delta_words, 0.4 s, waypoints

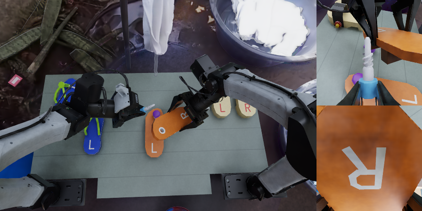R 77 658 167, -62 69 -37, 55 5 -84, 70. L -42 634 190, 88 46 9, 17 -12 -98, 17. Camera 883, 2 95 31, 100 -2 0

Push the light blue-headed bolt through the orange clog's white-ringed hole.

R right 12 down 4 away 5 tipnear 17 cw 15 tipleft 11 close 41 L right 0 tipaway 0 close 17
